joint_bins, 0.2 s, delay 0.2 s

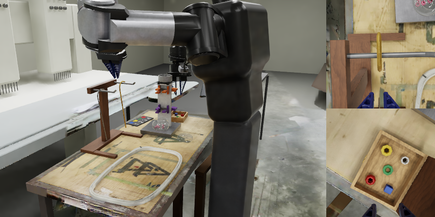R joints -75 -82 75 -106 77 -73 -3, 321 -262 132, -18 19 -97, 72 69 0, 23. L joints -80 69 -47 -101 103 87 116, 391 131 280, 5 -36 -93, -99 -15 1, 12. Camera -344 993 497, 49 -82 -30, -86 -52 0

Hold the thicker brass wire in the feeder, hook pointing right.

128 128 128 128 128 128 128 59 130 126 126 127 125 124 127 28
